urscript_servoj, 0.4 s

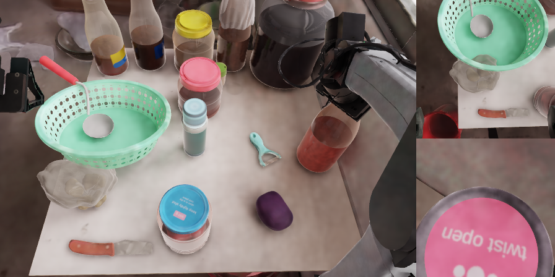R joints -7 102 79 -38 32 39, 415 -360 247, 34 -58 -74, -83 -56 6, 63. L joints 13 77 99 -85 7 11, 272 261 407, 46 -2 -89, 0 -100 1, 98. Camera -1 -13 718, 55 -4 -83, -2 -100 4
servoj([-0.1214, 1.7809, 1.3833, -0.6697, 0.5669, 0.6859]) # right
rq_move(92) # right
servoj([0.2207, 1.3454, 1.7222, -1.4821, 0.1182, 0.1962]) # left
rq_move(0) # left

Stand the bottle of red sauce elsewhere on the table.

servoj([-0.1194, 1.7661, 1.5055, -0.8082, 0.5678, 0.6858]) # right
rq_move(200) # right
